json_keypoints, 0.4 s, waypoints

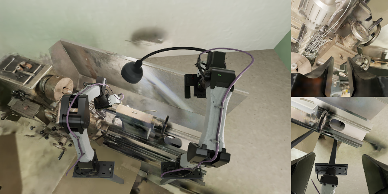R 277 -273 297, 45 0 -89, 1 -100 0, 87. L 368 258 -8, 9 3 -100, -97 -24 -10, 25. Camera -106 -45 925, 51 1 -86, 1 -100 0
{"right": {"points": [223.0, -273.5, 404.7, 276.1, -219.7, 297.2, 277.3, -326.7, 297.5]}, "left": {"points": [357.2, 255.0, 111.1, 346.3, 252.8, -10.5, 390.1, 263.7, -6.1]}}

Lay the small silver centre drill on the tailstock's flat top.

{"right": {"points": [222.9, -273.5, 404.7, 276.0, -219.6, 297.3, 277.2, -326.6, 297.6]}, "left": {"points": [344.6, 327.2, 112.6, 326.9, 318.2, -8.0, 368.9, 336.0, -6.8]}}
